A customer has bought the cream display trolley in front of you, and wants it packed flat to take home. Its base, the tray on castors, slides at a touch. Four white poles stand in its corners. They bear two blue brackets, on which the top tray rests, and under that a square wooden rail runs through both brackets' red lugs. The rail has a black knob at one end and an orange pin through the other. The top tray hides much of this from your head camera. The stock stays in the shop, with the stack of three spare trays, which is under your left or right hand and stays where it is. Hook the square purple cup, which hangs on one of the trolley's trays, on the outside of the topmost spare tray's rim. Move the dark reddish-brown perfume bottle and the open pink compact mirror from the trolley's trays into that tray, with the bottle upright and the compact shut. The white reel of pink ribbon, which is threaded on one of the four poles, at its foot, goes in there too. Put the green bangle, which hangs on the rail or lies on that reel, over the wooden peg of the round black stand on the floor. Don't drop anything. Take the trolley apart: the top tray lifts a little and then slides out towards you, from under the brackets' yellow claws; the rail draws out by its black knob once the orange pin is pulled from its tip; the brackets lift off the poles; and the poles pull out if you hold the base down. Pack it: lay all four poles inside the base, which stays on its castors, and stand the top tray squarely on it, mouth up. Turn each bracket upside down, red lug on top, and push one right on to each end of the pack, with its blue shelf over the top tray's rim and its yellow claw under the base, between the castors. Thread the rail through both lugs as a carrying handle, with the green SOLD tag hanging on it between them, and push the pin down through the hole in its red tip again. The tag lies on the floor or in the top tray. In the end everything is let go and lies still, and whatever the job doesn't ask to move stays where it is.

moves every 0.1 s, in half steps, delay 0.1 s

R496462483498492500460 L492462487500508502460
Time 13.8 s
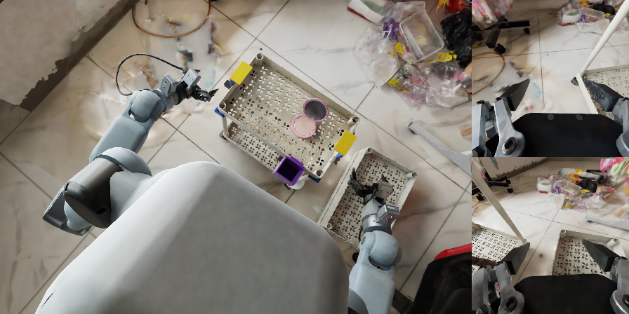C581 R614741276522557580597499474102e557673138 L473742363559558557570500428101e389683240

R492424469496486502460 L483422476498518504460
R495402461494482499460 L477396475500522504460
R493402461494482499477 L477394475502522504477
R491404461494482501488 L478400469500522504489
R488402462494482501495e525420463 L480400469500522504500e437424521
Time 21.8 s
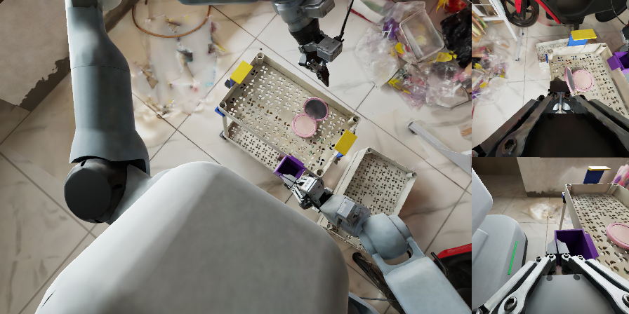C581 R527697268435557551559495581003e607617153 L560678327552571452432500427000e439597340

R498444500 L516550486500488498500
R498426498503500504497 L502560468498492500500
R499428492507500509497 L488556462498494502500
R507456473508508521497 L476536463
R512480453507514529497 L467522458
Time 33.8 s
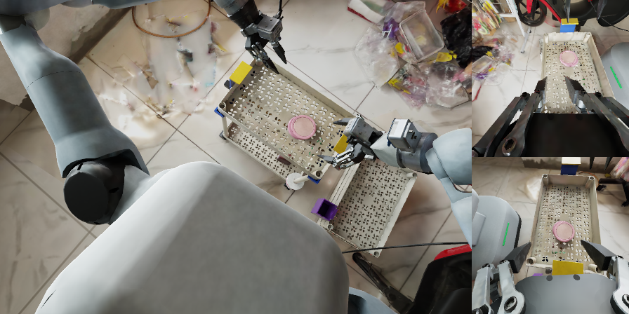C581 R553677291449581527544498590098e618603184 L528673338561567457441501419035e405599331

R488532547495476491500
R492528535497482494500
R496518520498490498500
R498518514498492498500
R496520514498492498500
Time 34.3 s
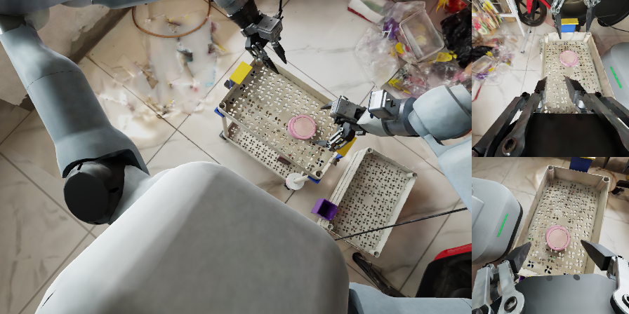C581 R550683300449585516528498596098e618598206 L528673338561567457441501419035e405599331

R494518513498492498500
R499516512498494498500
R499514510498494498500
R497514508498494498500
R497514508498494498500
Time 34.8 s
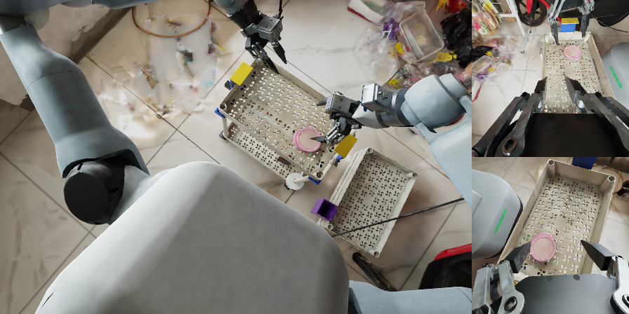C581 R549686304450586513522498598098e618597212 L528673338561567457441501419035e405599331

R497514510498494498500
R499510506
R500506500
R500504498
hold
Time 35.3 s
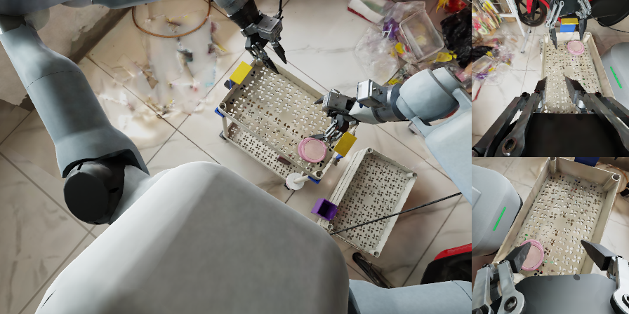C581 R549688305451587511519499598098e617597216 L528673338561567457441501419035e405599331

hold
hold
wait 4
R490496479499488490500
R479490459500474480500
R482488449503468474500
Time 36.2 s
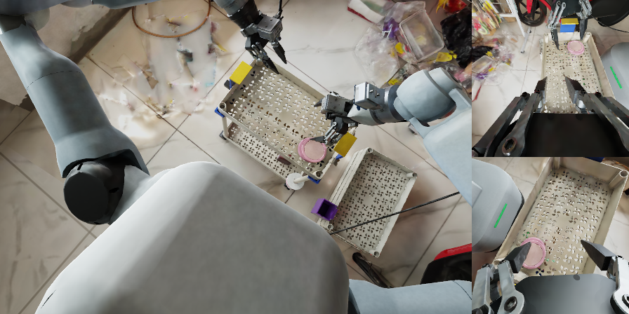C581 R548688302455589507514499599098e616596217 L528673338561567457441501419035e405599331

R496492451505470472500
R509500455502474470500
R511504461501478472500
R509504475500486480500
R509504479500490482500
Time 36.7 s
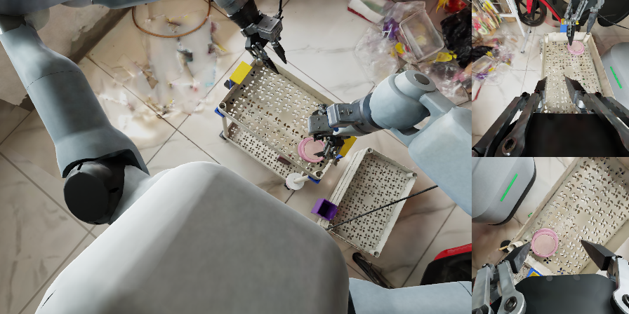C581 R549688292476597501490496599098e613587219 L528673338561567457441501419035e405599331

R510504483500490480500
R508504483500490482500
R506504487500492484500
R507504489502494482500
R508502487503494478500
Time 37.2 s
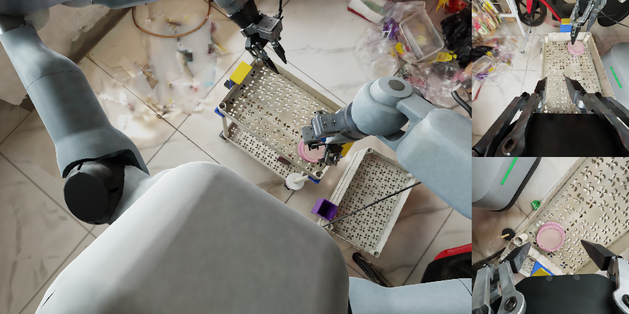C581 R552690288491600500482498598098e610581222 L528673338561567457441501419035e405599331

R508502487503494478500e469454526
R503502490502494482500e469456524
R505500495501498490500
hold
hold
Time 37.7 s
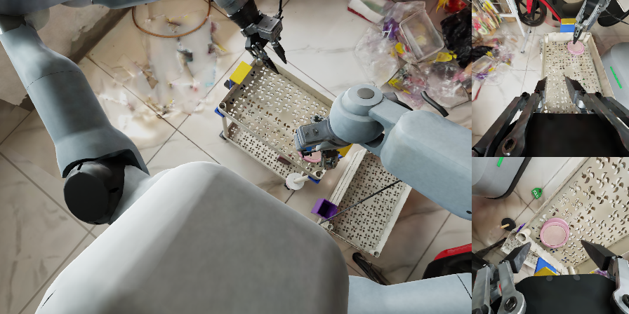C581 R553691286505600501478500598098e605575227 L528673338561567457441501419035e405599331

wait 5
R500520500498504502500
R500542500498508502500
R498556498498510504500
R498554496498508504500e495510526
R500534498e488492519
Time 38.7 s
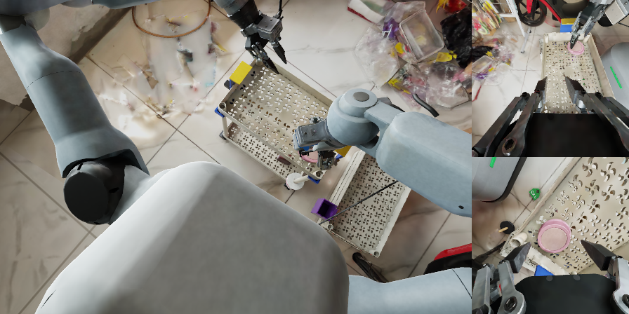C581 R553698287503600501484499599098e606578229 L528673338561567457441501419035e405599331

R504522498
R502520502
R500518500500500500460
R500512498500500500460e484484512
R500506500500500500460e485480510
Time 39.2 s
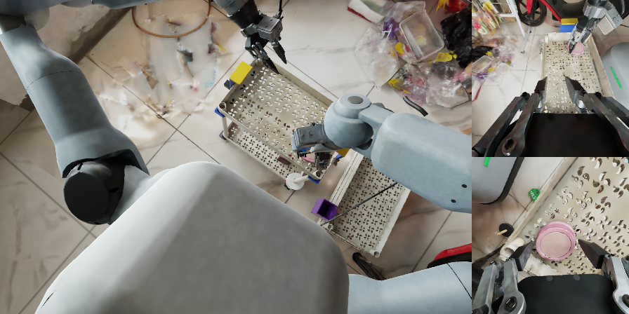C581 R553703286503600501485499599084e605578233 L528673338561567457441501419035e405599331

R502502498498500498465
R502502498498500500465
R500502498500500500465
R500480498
R500458498
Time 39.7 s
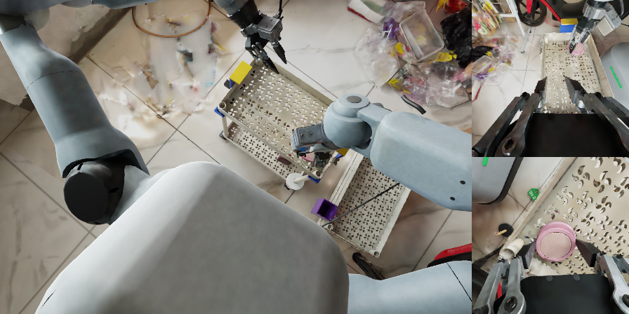C581 R553703286503600501486500599078e603575233 L528673338561567457441501419035e405599331

R500466504
R499486506e490482499
Re492488503
hold
hold
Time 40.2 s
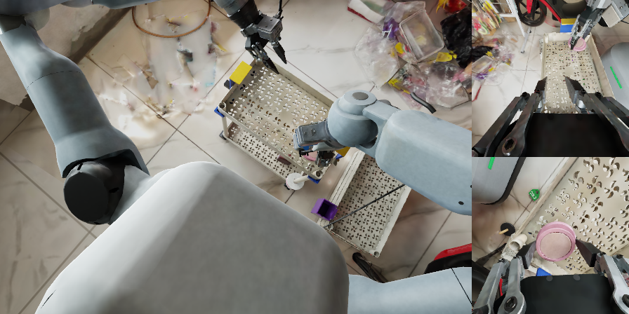C581 R553698286503600501486499599078e601571231 L528673338561567457441501419035e405599332

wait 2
R486474496 L519510496
R473446493 L535520494
R474444497 L535522494
R483458478505500507490e489462454 L541524495
R486468452507500513490e505470422 L551528496
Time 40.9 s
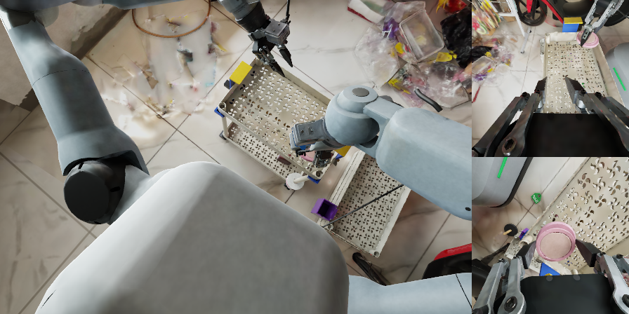C581 R549690285502600501486499599078e600567226 L534677337561567457441501419035e410599334

R498476435507500513490 L558534491
R500484430508500515490 L557534495
R509490429508500515490 L557534495498500500500
R515494429506500515490e526532368 L557532495
R528502435505500513490e520544369 L532522498
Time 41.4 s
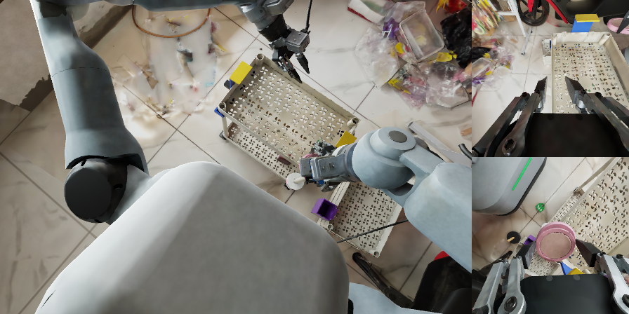C581 R549685269489599508486490599078e606569200 L548684335560567456441500419035e422601338

R540510438505502511490 L512508499
R539512446503502510490
R542518453503502508490
R551524460503502504490
R547526463501502506490
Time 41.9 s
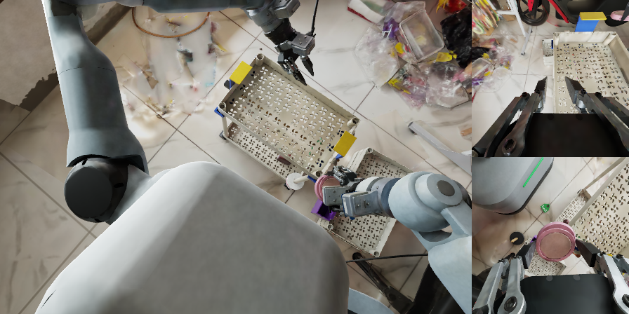C581 R559688256481598512487486598078e609586170 L550686335560567456441500419035e426602339

R548530474
R557534481
R555536482
R552538490e486488480
R551540498502502500490e493382505
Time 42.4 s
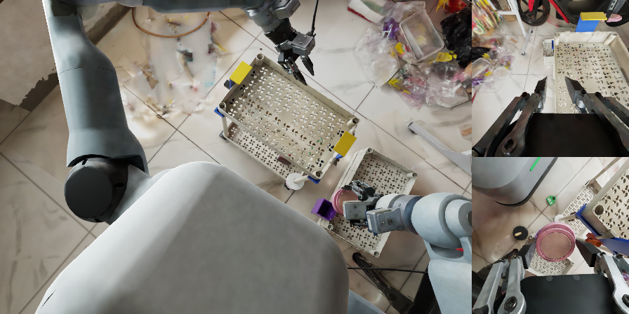C581 R572696248480597511487486598078e607617153 L550686335561566456441500419035e426602339

R564548488e500336516
R572564485e505356523
R580574486497502496490e511378526
R582578486495502495490e515400528
R582584488495502495490e517442526
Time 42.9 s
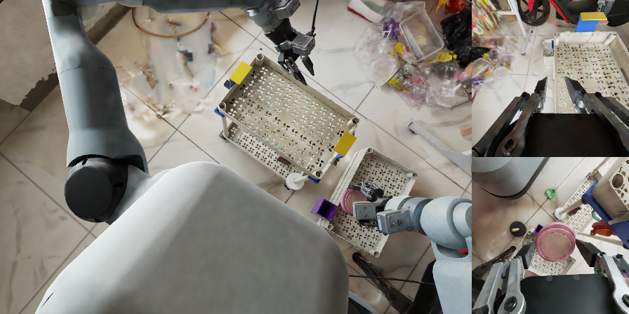C581 R582704248481597513488485598078e606618150 L550686335561566456441500419035e426602339

R582588492495502493490e513490522
R576586491495502495490e508532515
R558570491492504497490
R548560500495504495490e486610496
R546556502497502494490e479628491
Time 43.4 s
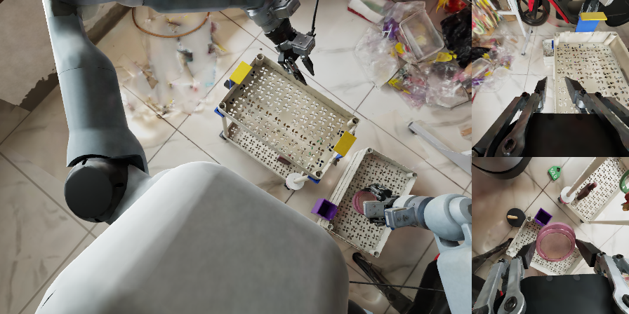C581 R598721248485598510488489599078e609617155 L550686335561566456441500419035e426602339

R542558499497502496490e469648486
R544562501497502496490e463664486
R542562501495504493490e458676483
R542562501495504493490e450690480
R540564505495502493490e442704477
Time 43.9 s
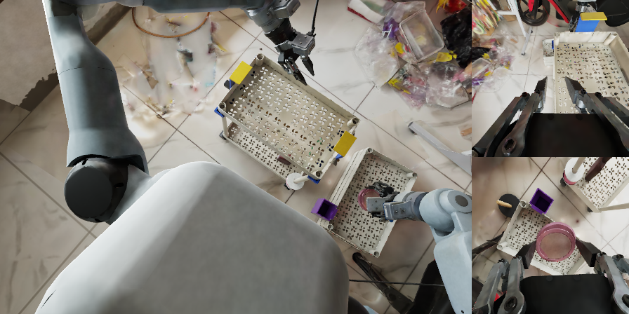C581 R608735250491599508489491599078e612620163 L550686335561566456441500419035e426602339

R540562501495502493490e435712470
R540562503495504493490e426722465
R542564503493504491490e420732462
R540562505493504491490e413740457
R538564503495504491490e404748448
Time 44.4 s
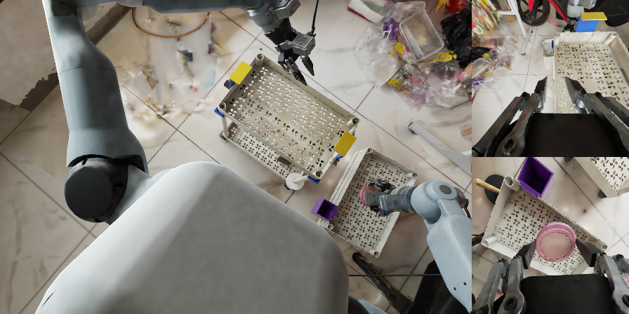C581 R617750252497600505491495599078e616624174 L550686335561566456441500419035e426602339

R538568503495504491490e396756443
R534566500493502493490e389762436
R524560499495502495490e383762421
R517552494e377762402
R509544491e373760388
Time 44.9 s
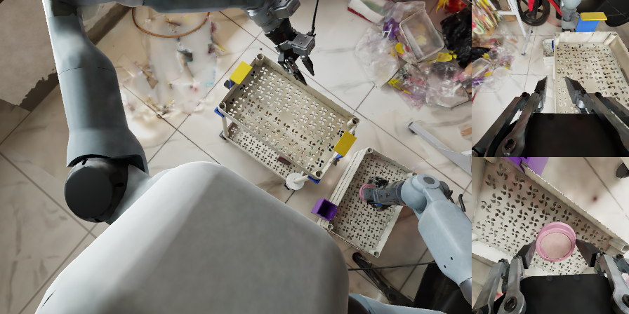C581 R624765255502600502492498600078e619629186 L550686335561566456441500419035e426602339

R507536493e370762379
R507530495e369762371
R507524493e366760363
R505518493e366760357
R503516494e365760353
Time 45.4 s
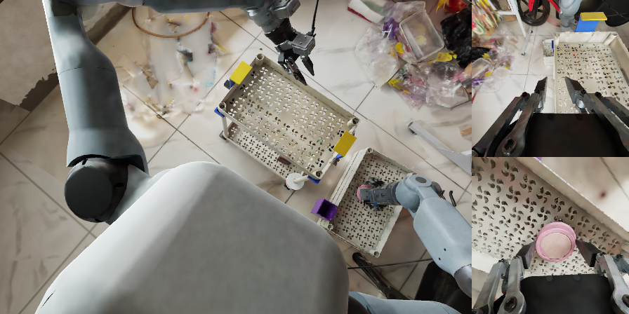C581 R625772254502600501493499600078e619630192 L550686335561566456441500419035e426602339

R502518496e363762350
R502518496e361762348
R503514494e362762342
R503510494498500498519e360760338
R503508494498500498519e361760336
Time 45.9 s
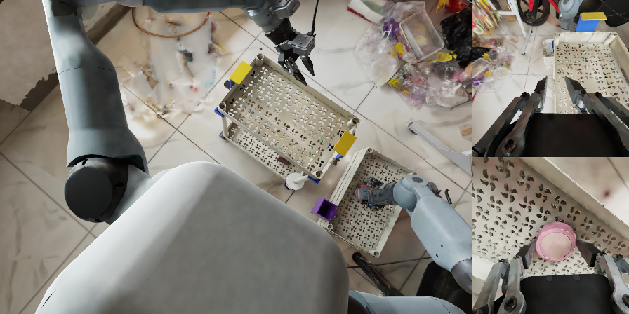C581 R625775254502600501493499600078e619631194 L550686335561566456441500419035e426602339

R500504496500500498517e361760334
R502502496500502500506e361758332
R500502496e361758332
R500502496e361760332
R500502496e361760332
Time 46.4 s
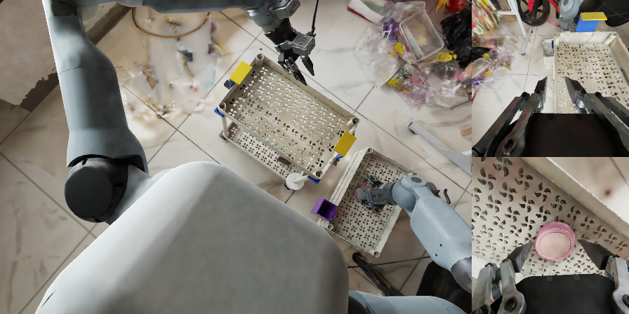C581 R625776255503600501493499600095e619631194 L550686335561566456441500419035e426602339

R500502496e361760332
R500502496e361760332
R500502496e361760332
R500502496e361758332
Re361758332
Re361758332
Re361758332
R500470500 L502520498
R500444500 L507538495
R501442508 L505540495
R499450512e506452501 L500536496
R497456508e507448509 L502532498
